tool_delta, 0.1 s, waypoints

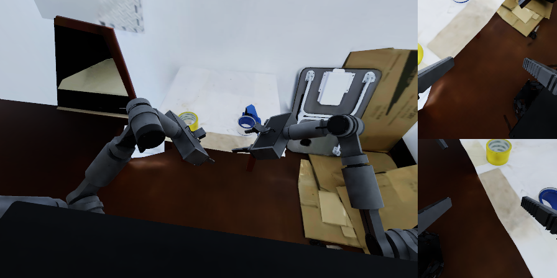R 117 558 430, -61 69 39, 54 -1 84, 92. L -14 559 386, 43 87 25, 51 0 -86, 92. Base. Head 8 52. Camera 693, 0 79 62, 100 0 0

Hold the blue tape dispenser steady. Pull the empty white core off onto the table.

R500500500 L500500500500500500500 B518491500 E500499
